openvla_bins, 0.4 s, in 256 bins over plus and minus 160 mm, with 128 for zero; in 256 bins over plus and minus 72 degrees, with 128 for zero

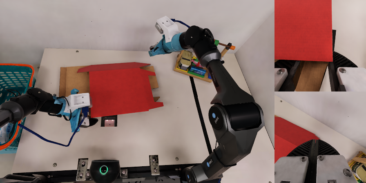R 72 -188 713, -46 -10 88, 79 -50 35, 0. L -182 92 687, 54 27 79, 18 89 -42, 45. Camera 711, 10 -47 -88

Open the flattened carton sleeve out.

128 128 128 128 128 128 0 128 113 124 128 128 128 55
